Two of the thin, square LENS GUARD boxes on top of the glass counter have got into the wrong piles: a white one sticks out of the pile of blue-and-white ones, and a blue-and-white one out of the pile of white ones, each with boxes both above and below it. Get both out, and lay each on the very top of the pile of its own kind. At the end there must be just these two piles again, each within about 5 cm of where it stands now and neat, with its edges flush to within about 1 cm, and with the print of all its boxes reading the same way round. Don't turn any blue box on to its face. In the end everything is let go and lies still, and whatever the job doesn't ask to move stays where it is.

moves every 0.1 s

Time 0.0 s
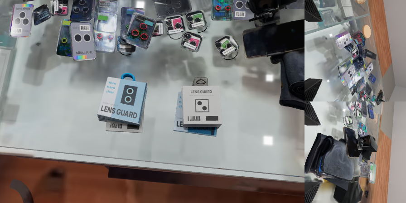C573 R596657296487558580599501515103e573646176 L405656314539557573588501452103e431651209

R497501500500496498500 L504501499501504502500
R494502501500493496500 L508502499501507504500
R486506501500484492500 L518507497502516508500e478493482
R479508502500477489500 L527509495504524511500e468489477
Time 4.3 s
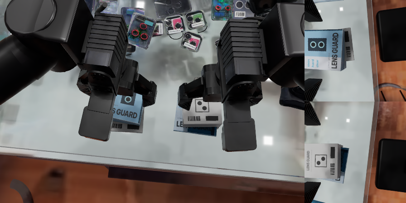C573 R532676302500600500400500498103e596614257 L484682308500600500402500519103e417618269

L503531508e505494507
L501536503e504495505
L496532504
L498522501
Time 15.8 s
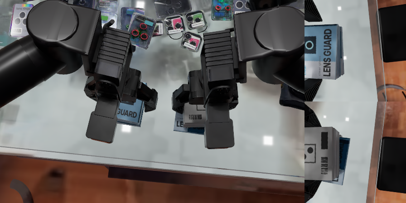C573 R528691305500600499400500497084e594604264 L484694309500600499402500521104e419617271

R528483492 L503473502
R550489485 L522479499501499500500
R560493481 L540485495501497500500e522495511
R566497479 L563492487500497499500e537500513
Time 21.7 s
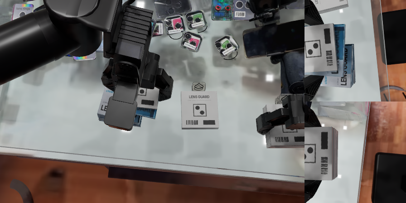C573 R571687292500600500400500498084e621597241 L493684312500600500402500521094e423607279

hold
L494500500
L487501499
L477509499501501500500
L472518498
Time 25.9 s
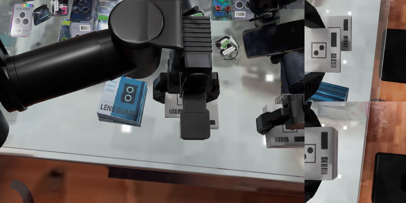C573 R571687292500600500400500498084e621597241 L518685309501600501400501500084e439612280

L502512498e504499501
L502505498e502496502
hold
hold
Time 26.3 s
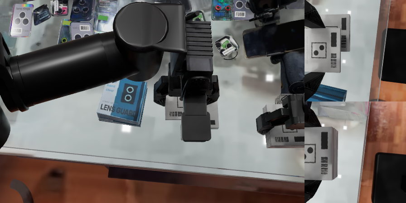C573 R571687292500600500400500498084e621597241 L518688308500600500400500499084e440611280

hold
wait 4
L504500499
L507500497
L516503494
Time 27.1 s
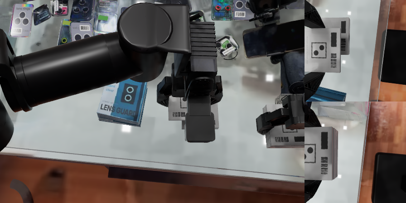C573 R571687292500600500400500498084e621597241 L521688308500600500400500499084e442612280

L523506492
L521513491
L515519493
L505517496e509501499
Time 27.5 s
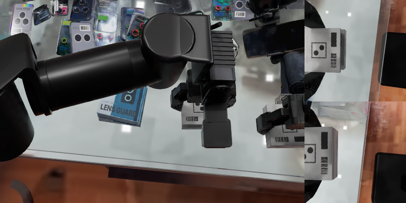C573 R571687292500600500400500498084e621597241 L528693306501600500400501499084e449613280

L501511496e504499500
L499505500500501501520
L500502501500500500520
L500500500500500500517
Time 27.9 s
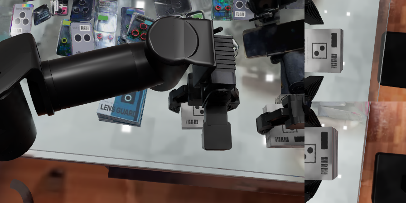C573 R571687292500600500400500498084e621597241 L528695306500600500400500499099e450613280

L500500500500500500507
hold
hold
hold
L499491499
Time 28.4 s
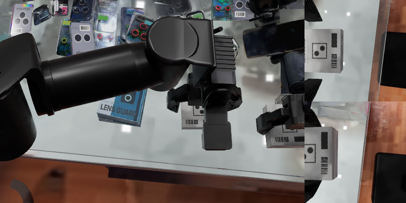C573 R571687292500600500400500498084e621597241 L528694305500600500400500499104e449612280

L499483499
R495500502 L494463502
R489500505 L487447504
R475501512 L465450508
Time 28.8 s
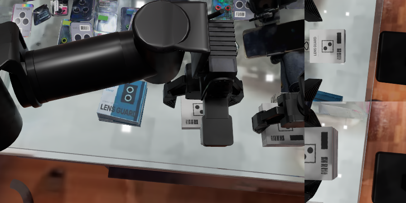C573 R567687294500600500400500498084e618598244 L524679305500600499400500500104e442608281

R464502518500501500500 L444462510
R451501524 L426483511e432482496
R445501527 L422494511e432482489
R448501526500501500500 L424500510
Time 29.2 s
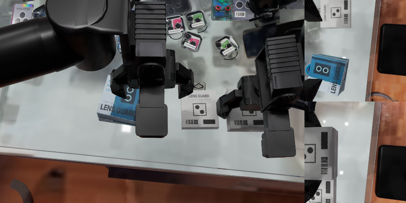C573 R548687302500600500400500499084e607602255 L497673307500600500400500500104e419602279

R455501522e464513525 L431500509
R471501515e475510515 L452499506
R479501510 L468500504
R493501505 L487499501
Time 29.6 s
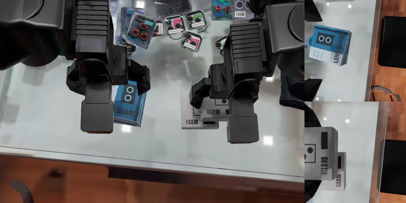C573 R536688307500600500400500499084e598605261 L480673309500600500400500499104e406599273

R499500503 L496499500
R502499502 L501499499
R502499501 L500500500
hold
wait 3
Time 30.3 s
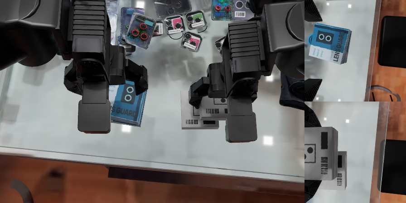C573 R536688308500600500400500499084e597605261 L479673308500600500400500499104e406599273

hold
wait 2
R493500499
R487501498
R475506494
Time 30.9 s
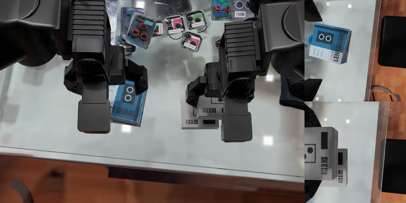C573 R534688308500600500400500500084e596606262 L479673308500600500400500499104e406599273

R468513492
R478516492
R492515495
R501510498500500500514
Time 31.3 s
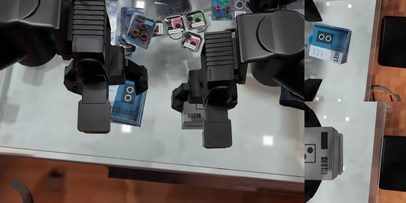C573 R527692306500600500400500500085e592609263 L479673308500600500400500499104e406599273

R499505498
R498503498499500500517
R499502498499500500511
R499502498500499500506
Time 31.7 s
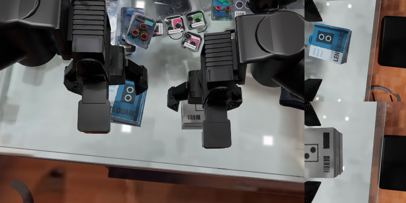C573 R527693306500600500400500500103e591609263 L479673308500600500400500499104e406599273

R499502498
R500502498
hold
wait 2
R500494500
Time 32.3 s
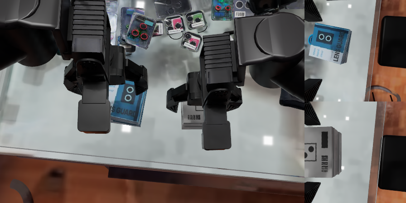C573 R527693305500600500400500499104e592609263 L479673308500600500400500499104e406599273

R500488500
R500470502
R501456503
R504449504
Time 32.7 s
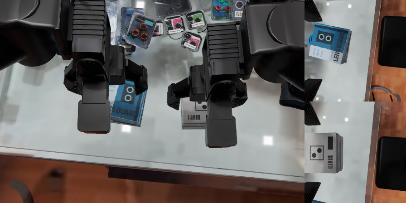C573 R527681304500600499400500499104e594606263 L479673308500600500400500499104e406599273

R508451502
R511467501
R513482500
R509494499e508487499
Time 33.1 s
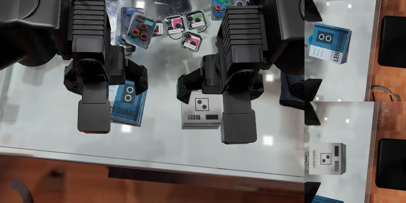C573 R531671304499600500400499499104e599601262 L479673308500600500400500499104e406599273

R503497501e504488502
R501498502
R501498501
hold
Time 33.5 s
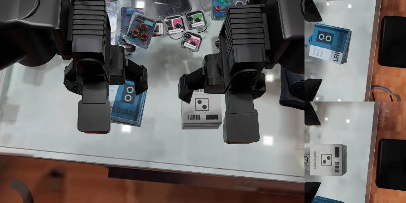C573 R532670304500600500400500499104e600598262 L479673308500600500400500499104e406599273

hold
hold
hold
hold
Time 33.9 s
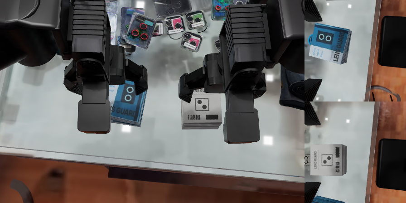C573 R532670304500600500400500499104e600598262 L479673308500600500400500499104e406599273

hold
hold
hold
hold
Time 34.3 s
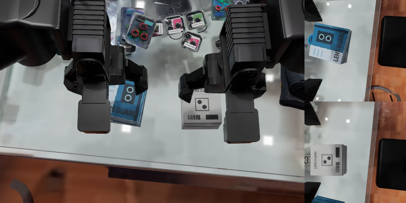C573 R532670304500600500400500499104e600598262 L479673308500600500400500499104e406599273

hold
hold
hold
hold
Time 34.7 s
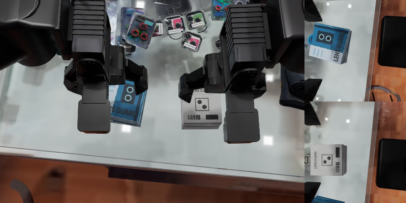C573 R532670304500600500400500499104e600598262 L479673308500600500400500499104e406599273

done
